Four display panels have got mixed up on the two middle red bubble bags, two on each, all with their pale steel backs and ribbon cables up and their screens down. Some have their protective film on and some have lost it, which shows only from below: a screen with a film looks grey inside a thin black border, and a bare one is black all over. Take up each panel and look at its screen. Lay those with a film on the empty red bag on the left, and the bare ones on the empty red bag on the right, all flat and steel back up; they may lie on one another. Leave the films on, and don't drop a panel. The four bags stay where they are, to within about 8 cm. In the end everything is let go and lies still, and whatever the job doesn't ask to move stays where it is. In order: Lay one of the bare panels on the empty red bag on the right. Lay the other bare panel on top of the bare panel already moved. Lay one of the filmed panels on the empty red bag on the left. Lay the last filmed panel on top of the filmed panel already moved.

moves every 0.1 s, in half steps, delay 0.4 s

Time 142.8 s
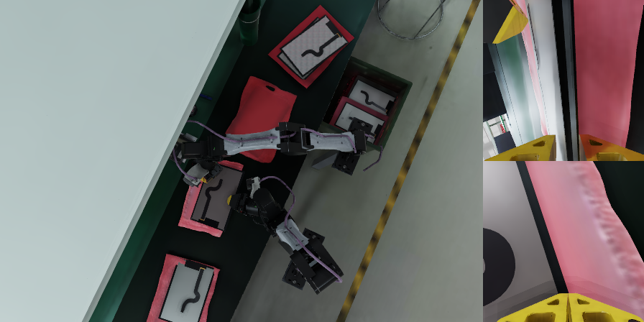C584 R466868267476582448419513558000 L491863251417552520548585477012

R516514498501498492500 L500506512501508496500
R516514498499498490500 L503508510501508496500
R516514498499498490500 L503508510501508496500
R516514498499498492500 L502508512501508496498
R516514498501500492500 L503508510501506494498
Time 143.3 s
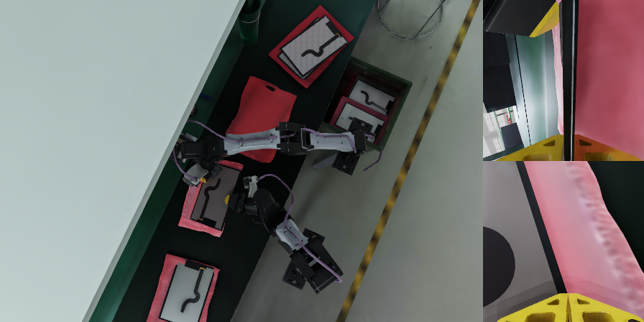C584 R465868267475582448419512558000 L488859253413545520542589486003

R516514498501500492500 L502508512501506494498
R516514498501498492500 L502508512501506494498
R516514498501498492500 L503508510501506494498
R507494507497500493500 L503508510501506494498
R500474516495500495500 L505508511501506494498
R493448549483502506500 L506500511501508494498
R488424585469506516500 L509494509501508494498
R502398611457522516500 L511474508501506494498
R514372639456542514500 L513454506501506494498
